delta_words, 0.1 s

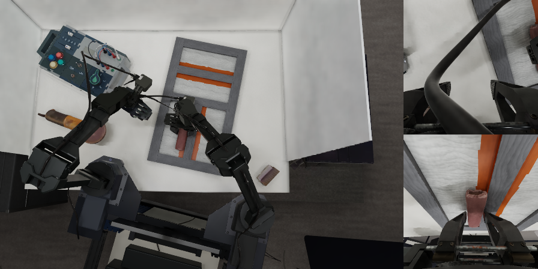R -81 1167 189, -7 94 -33, 98 0 -21, 38. L -252 1048 256, -1 100 -1, 84 0 -54, 56. Camera 1202, 0 99 16, 100 0 0

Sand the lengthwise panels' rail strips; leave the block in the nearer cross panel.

R left 6 up 3 near 19 ccw 1 close 38 L right 0 open 1
